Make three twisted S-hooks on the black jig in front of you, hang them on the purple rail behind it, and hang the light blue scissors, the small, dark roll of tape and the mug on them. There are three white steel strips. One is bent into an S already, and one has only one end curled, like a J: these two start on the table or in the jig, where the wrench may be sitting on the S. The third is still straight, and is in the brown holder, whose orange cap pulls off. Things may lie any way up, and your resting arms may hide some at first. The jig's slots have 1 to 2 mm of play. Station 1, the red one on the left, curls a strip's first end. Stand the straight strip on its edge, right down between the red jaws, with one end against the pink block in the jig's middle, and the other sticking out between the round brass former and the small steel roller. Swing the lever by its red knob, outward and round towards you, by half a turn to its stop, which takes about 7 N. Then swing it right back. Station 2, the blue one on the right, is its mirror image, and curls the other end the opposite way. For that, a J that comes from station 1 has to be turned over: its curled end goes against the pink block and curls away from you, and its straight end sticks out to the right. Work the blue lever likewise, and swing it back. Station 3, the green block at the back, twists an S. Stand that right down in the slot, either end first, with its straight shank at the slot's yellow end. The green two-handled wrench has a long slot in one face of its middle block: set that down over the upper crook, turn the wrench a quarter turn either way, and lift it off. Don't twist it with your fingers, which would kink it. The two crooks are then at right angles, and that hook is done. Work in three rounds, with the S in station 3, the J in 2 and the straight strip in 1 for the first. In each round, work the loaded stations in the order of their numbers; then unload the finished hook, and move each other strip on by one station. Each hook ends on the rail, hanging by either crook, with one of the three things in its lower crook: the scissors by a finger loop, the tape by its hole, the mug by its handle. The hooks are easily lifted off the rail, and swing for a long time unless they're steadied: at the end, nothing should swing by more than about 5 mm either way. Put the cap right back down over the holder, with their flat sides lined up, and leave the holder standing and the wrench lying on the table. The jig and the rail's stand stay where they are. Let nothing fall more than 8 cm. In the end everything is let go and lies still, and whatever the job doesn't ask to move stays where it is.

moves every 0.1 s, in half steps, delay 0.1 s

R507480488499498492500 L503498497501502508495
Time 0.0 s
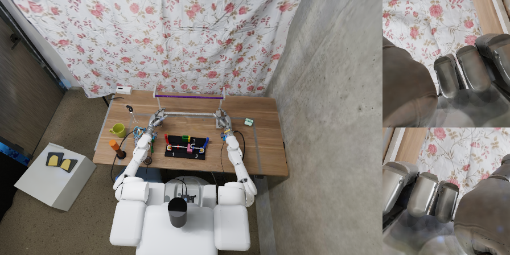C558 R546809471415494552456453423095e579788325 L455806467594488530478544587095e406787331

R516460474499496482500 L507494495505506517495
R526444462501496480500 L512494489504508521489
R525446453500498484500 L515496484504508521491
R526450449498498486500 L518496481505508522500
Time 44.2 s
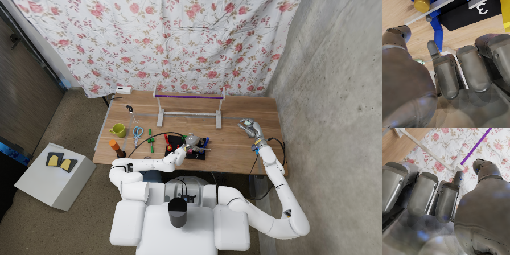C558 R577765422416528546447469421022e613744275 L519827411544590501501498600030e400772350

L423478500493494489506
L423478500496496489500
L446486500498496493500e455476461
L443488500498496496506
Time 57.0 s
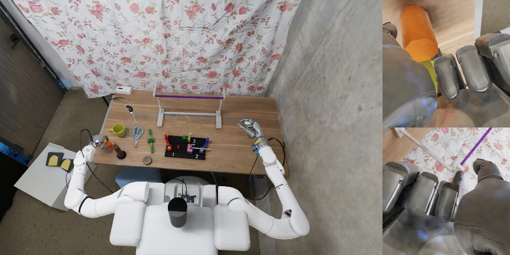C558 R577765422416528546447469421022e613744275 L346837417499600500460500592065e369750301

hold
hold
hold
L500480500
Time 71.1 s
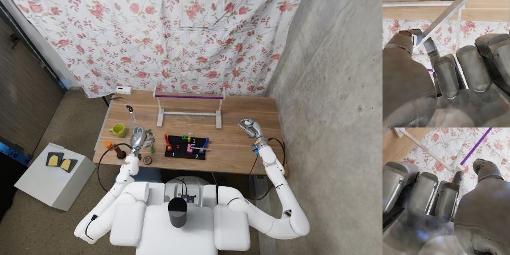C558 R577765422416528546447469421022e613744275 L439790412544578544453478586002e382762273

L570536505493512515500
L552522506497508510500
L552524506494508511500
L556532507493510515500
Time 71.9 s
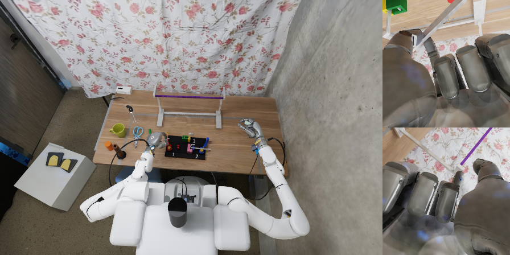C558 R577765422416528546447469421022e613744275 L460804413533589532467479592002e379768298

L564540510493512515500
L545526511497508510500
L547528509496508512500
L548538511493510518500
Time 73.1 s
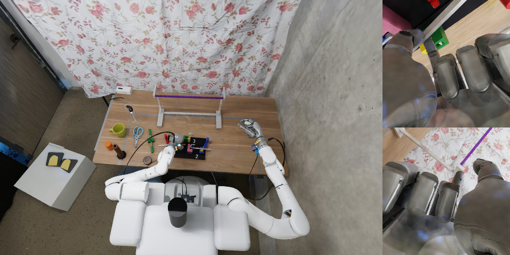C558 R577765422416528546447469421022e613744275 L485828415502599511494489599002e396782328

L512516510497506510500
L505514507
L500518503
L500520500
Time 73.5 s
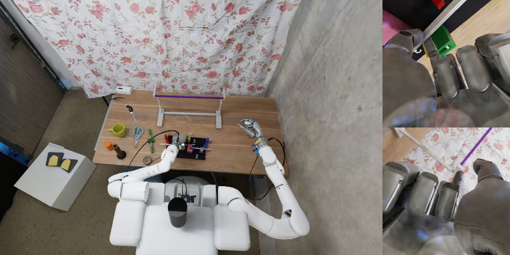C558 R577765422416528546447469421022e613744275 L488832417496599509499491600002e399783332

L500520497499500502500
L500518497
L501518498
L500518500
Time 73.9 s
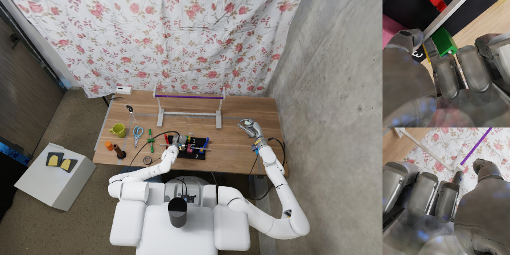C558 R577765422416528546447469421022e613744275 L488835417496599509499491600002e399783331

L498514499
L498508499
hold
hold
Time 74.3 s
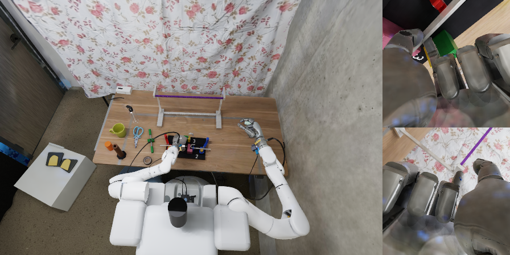C558 R577765422416528546447469421022e613744275 L488837417495599509499491600002e400783331

hold
L498502499497506503500
L498504499495512506500
L495504503498508506500
L495504506
L496510505
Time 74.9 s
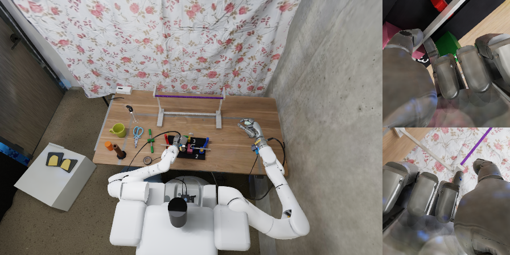C558 R577765422416528546447469421022e613744275 L488839416493600507505493600002e399782332

L497512503
L500514500
L500514497
L504512498
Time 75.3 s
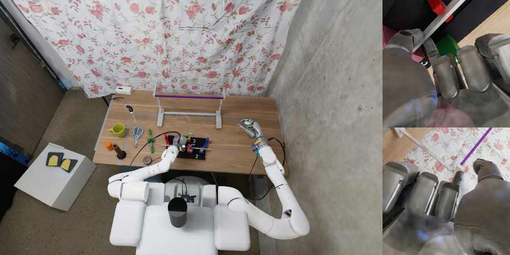C558 R577765422416528546447469421022e613744275 L487841417493599508505493600002e399783332

L507508498
L504504498
hold
hold
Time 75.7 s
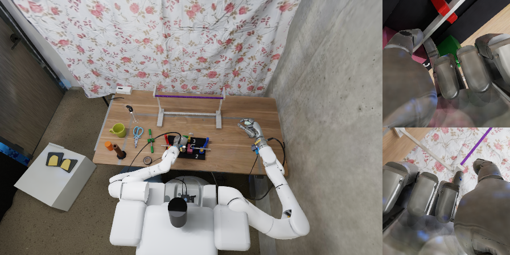C558 R577765422416528546447469421022e613744275 L488842416493599507505493600002e400783331

hold
L500502500500500500524
L500502500500500500524
L500500500500500500513
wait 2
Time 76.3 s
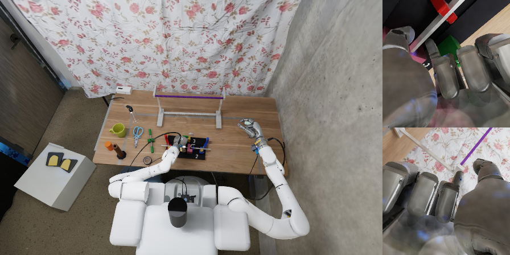C558 R577765422416528546447469421022e613744275 L488842416493599508505493600021e400783331

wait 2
L501480498
L503460497
L503446500
L502444504
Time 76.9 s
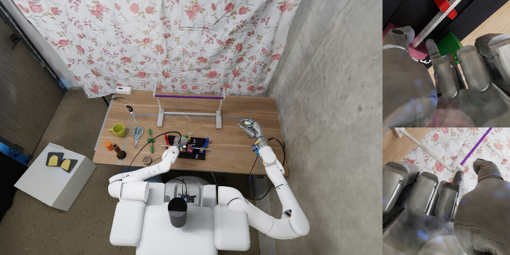C558 R577765422416528546447469421022e613744275 L489838415493600507505494600021e399783331

L494456488506492492500
L489466473510486488500
L477480446509480482507
L469482434509478479507
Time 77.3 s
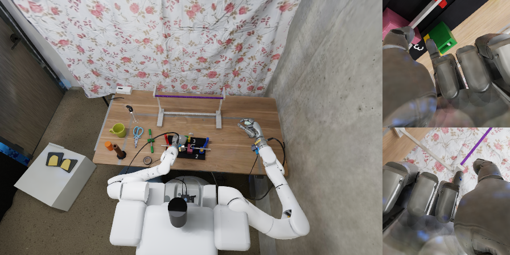C558 R577765422416528546447469421022e613744275 L487829413498599513497487599023e397783327

L473492445505484484500
L465494448505484484505
L452486451508480481505
L454492452505482484500
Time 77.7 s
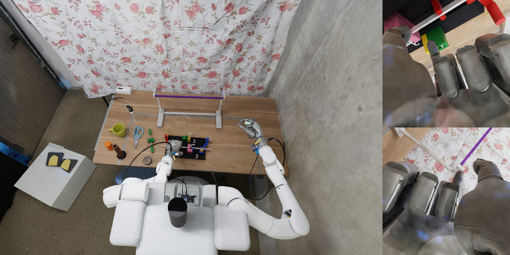C558 R577765422416528546447469421022e613744275 L481824403510597521482481597030e393783314

L450496454506482487506
L440492457508480483505
L440494457507482485500e478468400
L436496459507482485505e480460397
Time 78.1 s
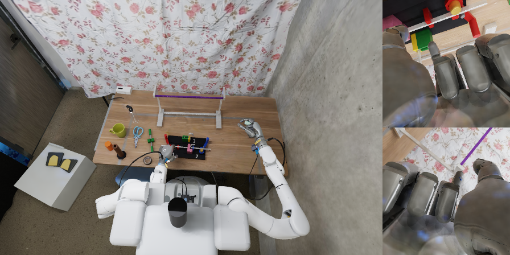C558 R577765422416528546447469421022e613744275 L471821396518594529467478592035e388778299

L429498461507480482505
L423498461507480485500
L422494466508480486506
L421498467508482486506
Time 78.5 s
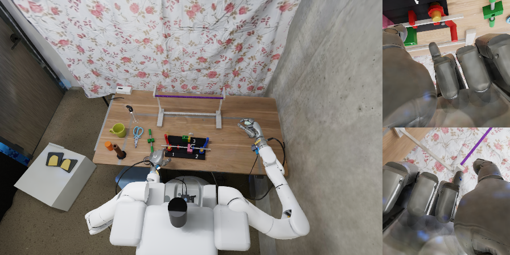C558 R577765422416528546447469421022e613744275 L459819390526589538453477585040e384769282

L419498470506482487500
L441504478502486494500
L441502481505486494505
L434500483508484486505
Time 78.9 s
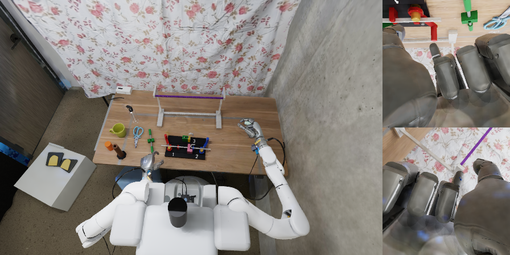C558 R577765422416528546447469421022e613744275 L447818386530584545442478579044e383760269

L418502480507482488500
L437504483503488493500
L439504487505488491505
L429502489507484488505e526480455
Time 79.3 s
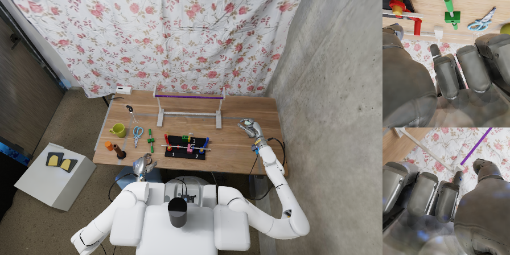C558 R577765422416528546447469421022e613744275 L435818383533578553433480571048e385753260

L418504487507482488500e536484449
L436504490505486491500
L437504493506486492505
L430502495509484489505
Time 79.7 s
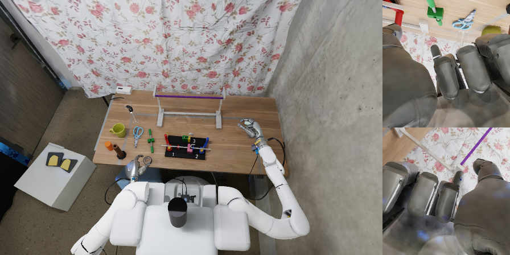C558 R577765422416528546447469421022e613744275 L422818381534573560425483563052e390751252

L420504494507482488500e538506469
L441504496505488491500e541510471
L437504498506486489505
L429502502510484488505
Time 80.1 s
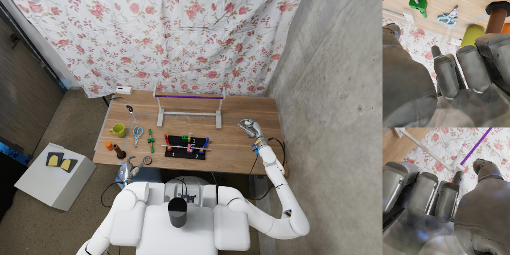C558 R577765422416528546447469421022e613744275 L410818380534567566417488555056e396751248

L421502503510482488500
L442502505506488492500e533522491
L442502508508488491505e538528492
L428502509511482486505
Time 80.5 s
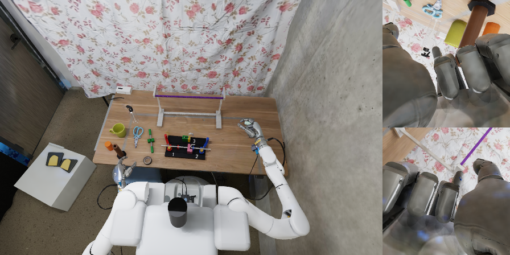C558 R577765422416528546447469421022e613744275 L398819380533560573412492546060e399754247

L420504510511480486500
L444500509508488491500
L446502513504494495500
L435506517504494495500e500522516
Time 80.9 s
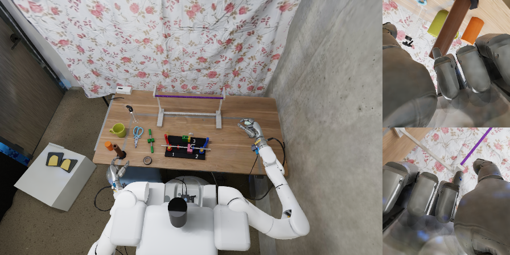C558 R577765422416528546447469421022e613744275 L385820381530553579407498537063e403759248

L425506519504494498500e499526520
L443502516504494498500
L445504520
L440508526
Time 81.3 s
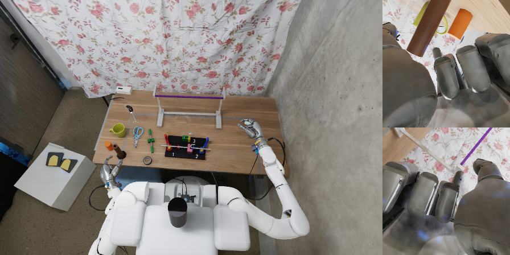C558 R577765422416528546447469421022e613744275 L373822383529551581406500533063e402762251

L426508531
L447504524
L451506529
L447512540
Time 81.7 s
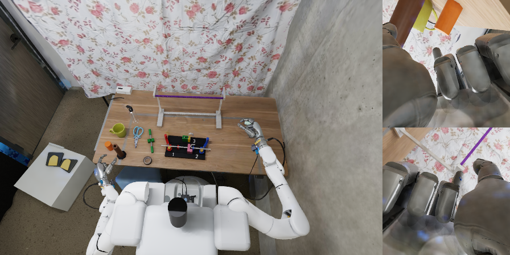C558 R577765422416528546447469421022e613744275 L362824388529551581406500533063e398765257

L437512547
L454506538
L460508543
L464514551
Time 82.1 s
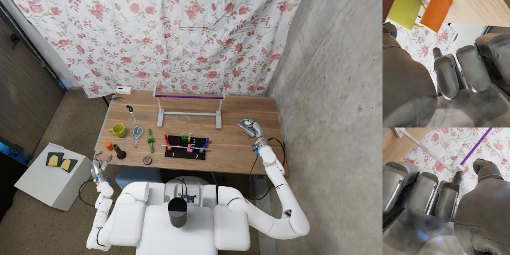C558 R577765422416528546447469421022e613744275 L352827394529551581406500533063e395770265

L467514553
L475510547
L484506533
L490504528
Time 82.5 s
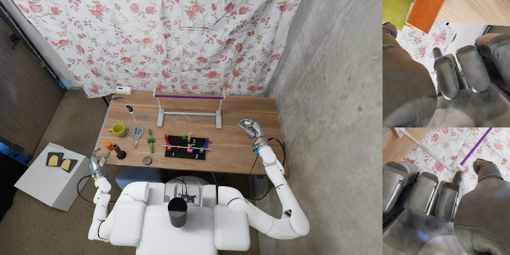C558 R577765422416528546447469421022e613744275 L346830402528551581406500533063e393774273

L494506526
L497504526
L498502522
L498502519
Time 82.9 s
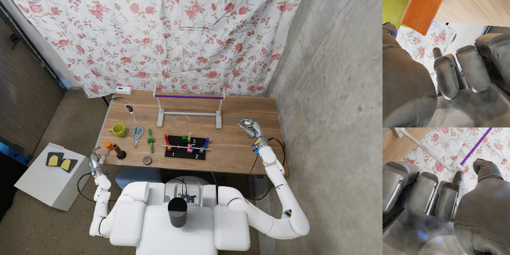C558 R577765422416528546447469421022e613744275 L345831406528551581406500533063e392776278

L498504519
L499504520
L499502517
L498500512
